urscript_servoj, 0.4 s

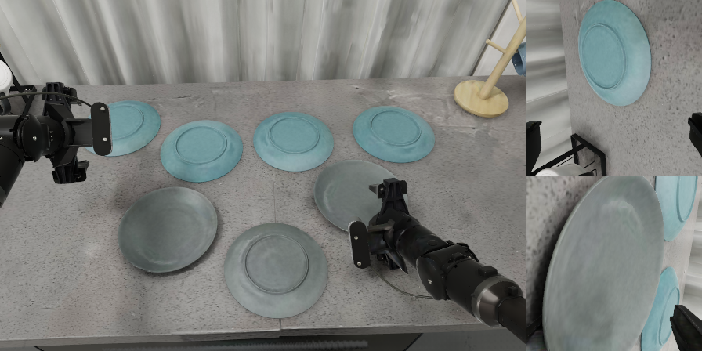R joints 8 89 -42 -6 -8 -82, 408 -224 46, 81 15 -57, 56 9 82, 83. L joints -2 105 -95 -1 37 88, 521 308 151, 73 4 -68, -68 -4 -73, 98. Camera 13 -5 657, 62 -2 -78, -3 -100 0
servoj([0.1415, 1.5547, -0.7377, -0.1068, -0.1420, -1.4340]) # right
rq_move(39) # right
servoj([-0.0342, 1.8312, -1.6599, -0.0140, 0.6524, 1.5420]) # left
rq_move(2) # left

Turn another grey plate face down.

servoj([0.1453, 1.5164, -0.7355, -0.1028, -0.0892, -1.4413]) # right
rq_move(232) # right
rq_move(0) # left
